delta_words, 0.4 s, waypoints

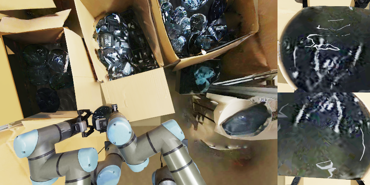R -129 619 -212, -24 96 -14, -14 11 98, 64. L -244 618 -233, 40 91 -6, 21 -16 -97, 61. Camera 1089, 1 99 -13, 100 -1 0

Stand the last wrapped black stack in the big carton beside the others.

R left 32 up 1 away 3 tipleft 1 close 1 L left 26 up 1 away 5 tipaway 0 close 1
